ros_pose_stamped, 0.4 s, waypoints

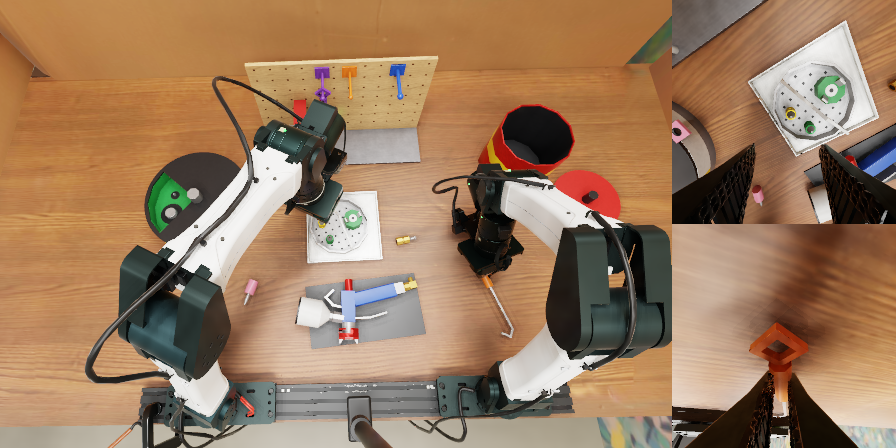R 230 -270 25, -34 -13 -93, 34 -94 0, 13. L 349 67 124, 9 -6 -99, -48 -88 1, 55. Camera 68 26 801, 34 0 -94, -3 -100 -1
right_pose: {position: {x: 0.2303, y: -0.2700, z: 0.0246}, orientation: {x: 0.968, y: 0.170, z: -0.182, w: 0.034}}
right_gripper: {position: 0.0132}
left_pose: {position: {x: 0.3486, y: 0.0673, z: 0.1238}, orientation: {x: 0.968, y: -0.245, z: 0.053, w: 0.020}}
left_gripper: {position: 0.0545}

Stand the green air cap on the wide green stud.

right_pose: {position: {x: 0.2129, y: -0.2703, z: 0.0113}, orientation: {x: 0.961, y: 0.172, z: -0.213, w: 0.025}}
right_gripper: {position: 0.0000}
left_pose: {position: {x: 0.3501, y: 0.0277, z: 0.1209}, orientation: {x: 0.959, y: -0.276, z: 0.063, w: 0.025}}
left_gripper: {position: 0.0598}
